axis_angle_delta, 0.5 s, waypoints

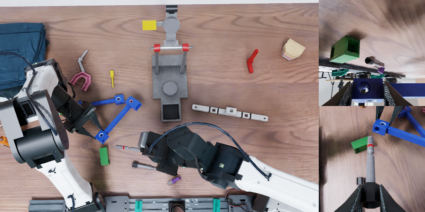R 150 86 158, 19 74 -64, 97 -24 1, 16. L 225 251 75, -46 -56 -69, 78 -63 -1, 31. Camera 22 55 891, 33 0 -94, -1 -100 0

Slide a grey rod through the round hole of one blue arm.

right position: 0.4 0.9 1.1; rotation: 0.54 -0.75 0.38 1.8; gripper: 0.2
left position: -3.6 -1.6 2.1; rotation: -0.28 0.12 0.95 25.6; gripper: 0.0
